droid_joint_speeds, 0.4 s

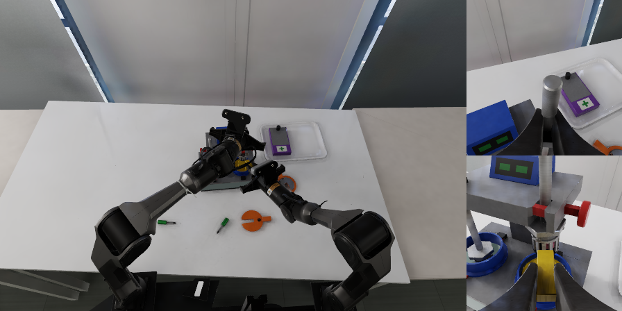R joints 37 100 -39 1 -37 1, 382 -44 144, 79 51 -33, 54 -84 -1, 14. L joints -46 101 -88 42 32 -57, 426 -10 288, 83 -27 -49, -31 -95 -1, 10. Camera -107 9 960, 55 1 -84, 4 -100 1

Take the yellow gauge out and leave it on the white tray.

[0.00, -0.06, -0.02, 0.00, 0.08, -0.01, 1.00, 0.00, 0.00, 0.00, 0.00, 0.00, 0.00, 0.95]
